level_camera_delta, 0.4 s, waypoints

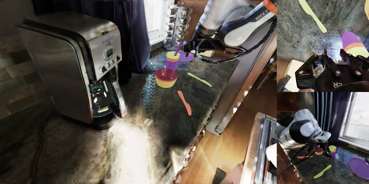R 305 295 739, 0 87 49, -100 -1 2, 45. Camera 428, 1 61 79, 100 -1 0

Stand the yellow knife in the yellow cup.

R533546484463455491499
